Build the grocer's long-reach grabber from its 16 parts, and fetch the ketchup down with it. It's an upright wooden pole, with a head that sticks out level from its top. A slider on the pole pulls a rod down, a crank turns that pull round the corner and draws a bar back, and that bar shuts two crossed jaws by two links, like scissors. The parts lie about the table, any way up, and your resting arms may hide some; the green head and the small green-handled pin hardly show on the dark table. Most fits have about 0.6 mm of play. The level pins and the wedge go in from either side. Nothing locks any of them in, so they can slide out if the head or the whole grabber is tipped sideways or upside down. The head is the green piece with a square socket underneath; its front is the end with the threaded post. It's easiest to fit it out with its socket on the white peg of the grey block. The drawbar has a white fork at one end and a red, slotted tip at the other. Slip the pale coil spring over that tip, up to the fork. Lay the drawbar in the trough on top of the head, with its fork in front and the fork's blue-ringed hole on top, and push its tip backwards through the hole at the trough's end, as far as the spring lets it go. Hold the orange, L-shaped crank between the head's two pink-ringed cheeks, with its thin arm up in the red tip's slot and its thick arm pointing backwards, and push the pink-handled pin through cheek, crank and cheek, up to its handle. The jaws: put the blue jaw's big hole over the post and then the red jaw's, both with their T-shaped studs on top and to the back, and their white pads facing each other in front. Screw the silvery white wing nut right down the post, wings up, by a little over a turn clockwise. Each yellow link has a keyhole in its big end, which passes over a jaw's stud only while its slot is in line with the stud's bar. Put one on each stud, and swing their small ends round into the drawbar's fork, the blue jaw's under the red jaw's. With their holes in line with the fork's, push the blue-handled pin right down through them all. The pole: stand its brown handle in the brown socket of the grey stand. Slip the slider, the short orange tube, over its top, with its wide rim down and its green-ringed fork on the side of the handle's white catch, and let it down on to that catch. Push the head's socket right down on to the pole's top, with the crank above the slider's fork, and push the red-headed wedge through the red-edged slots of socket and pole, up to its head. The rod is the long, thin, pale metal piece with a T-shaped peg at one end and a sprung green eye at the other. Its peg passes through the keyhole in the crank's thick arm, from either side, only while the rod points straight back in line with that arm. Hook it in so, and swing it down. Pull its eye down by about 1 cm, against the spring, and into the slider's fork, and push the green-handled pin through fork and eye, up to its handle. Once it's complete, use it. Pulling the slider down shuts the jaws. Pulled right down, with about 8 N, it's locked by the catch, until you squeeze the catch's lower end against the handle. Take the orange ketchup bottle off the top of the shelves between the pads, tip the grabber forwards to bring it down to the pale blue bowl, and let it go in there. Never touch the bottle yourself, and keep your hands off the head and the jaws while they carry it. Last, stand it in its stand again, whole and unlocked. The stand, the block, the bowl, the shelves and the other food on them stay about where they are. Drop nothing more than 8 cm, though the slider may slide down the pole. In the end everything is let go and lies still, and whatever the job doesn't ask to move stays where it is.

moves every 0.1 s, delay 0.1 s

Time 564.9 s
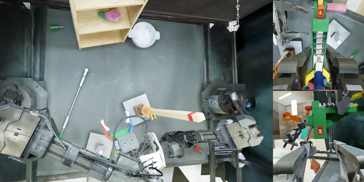C574 R543667191418451471467499594043 L535655200501600500407500464025

R487489495 L500502500
R490490496499501500500 L500502500
R494492497 L500502500
R497494498 L500502500
